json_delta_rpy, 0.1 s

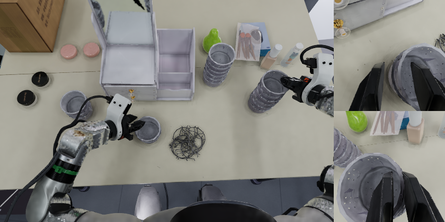R 396 -252 138, 71 27 -65, 10 -95 -29, 10. L 287 156 56, 49 -55 -67, -52 -81 29, 29. Camera 70 62 694, 37 2 -93, 5 -100 0

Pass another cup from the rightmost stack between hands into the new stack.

{"right": {"position": {"x": -0.1, "y": 0.2, "z": 2.7}, "grip": 0.00}, "left": {"position": {"x": 0.1, "y": 4.8, "z": 11.2}, "grip": 0.38}}
